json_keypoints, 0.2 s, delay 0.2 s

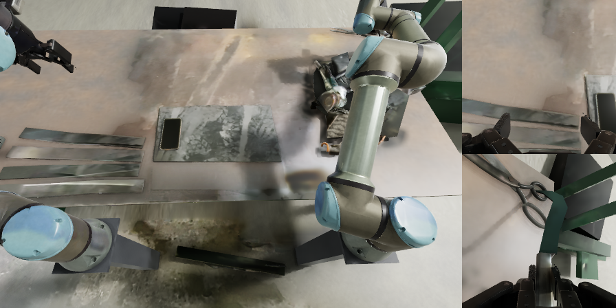R 912 -764 127, 21 -66 -72, 4 -73 68, 22. L 410 468 328, 31 1 -95, 1 -100 0, 87. Camera -114 0 749, 50 -2 -87, -3 -100 1
{"right": {"points": [885.9, -684.7, 213.3, 910.7, -748.4, 112.5, 912.5, -778.8, 140.8]}, "left": {"points": [373.0, 467.2, 442.2, 410.6, 414.6, 327.8, 409.8, 521.5, 328.3]}}

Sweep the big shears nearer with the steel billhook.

{"right": {"points": [884.8, -658.6, 214.3, 906.2, -730.9, 120.4, 906.4, -745.7, 133.9]}, "left": {"points": [372.9, 467.0, 442.3, 410.5, 414.3, 327.9, 409.7, 521.6, 328.5]}}
